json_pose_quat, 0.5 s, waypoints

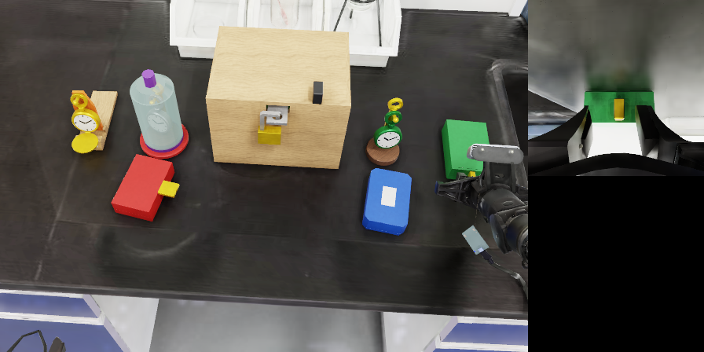R 571 -364 33, 80 -5 -60, 6 100 0, 38. L 185 303 170, 97 -1 -23, 4 99 14, 88. Camera 17 -17 816, 56 4 -82, 7 -100 0
{"right": {"position": [0.571, -0.364, 0.033], "rotation": [0.447, 0.027, 0.894, -0.014], "gripper": 0.038}, "left": {"position": [0.185, 0.303, 0.170], "rotation": [0.620, 0.059, 0.781, 0.040], "gripper": 0.088}}

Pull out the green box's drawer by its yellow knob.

{"right": {"position": [0.571, -0.363, 0.028], "rotation": [0.442, 0.023, 0.897, -0.012], "gripper": 0.028}}
